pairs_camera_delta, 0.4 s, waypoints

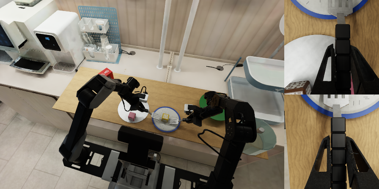R 269 150 865, -47 43 77, 23 -79 58, 16. L 4 90 894, 58 59 56, -26 79 -56, 16. Camera 904, 0 -58 -82

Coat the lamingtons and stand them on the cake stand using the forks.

R: position x=-8 y=+4 z=+7 rotation rx=-0.5 ry=+2.0 rz=+1.9 grip=-16 | L: position x=+13 y=-7 z=+6 rotation rx=+0.1 ry=+1.2 rz=+1.8 grip=-16
